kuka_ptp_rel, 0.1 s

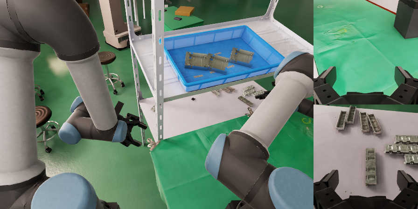R joints -227 -16 64 -152 -44 -70, 779 -636 14, 65 36 -67, 48 -88 -1, 85. L joints -189 -57 143 -170 -152 96, 333 111 175, -18 -87 -47, -98 21 0, 85. Camera -161 44 798, 74 1 -67, -1 -100 -2

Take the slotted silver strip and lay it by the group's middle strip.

R: PTP_REL {A1 0.04, A2 0.05, A3 -0.03, A4 -0.01, A5 -0.02, A6 0.02}
R: GRIP(85.0)
